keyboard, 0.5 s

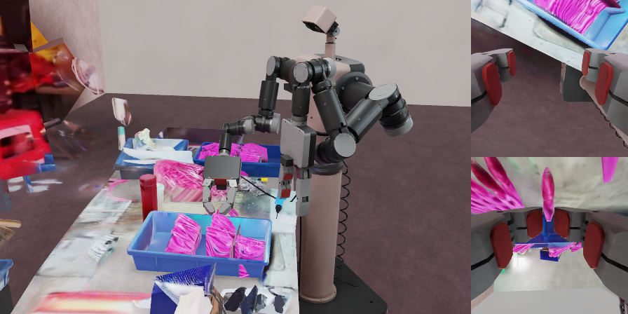R -70 834 1663, -8 53 -84, 99 -3 -12, 15. L 179 672 1412, -2 100 3, -33 -3 94, 106. Camera 874, 0 34 94, 100 0 0

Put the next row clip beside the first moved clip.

R> d9 f3 w20 q6 x1
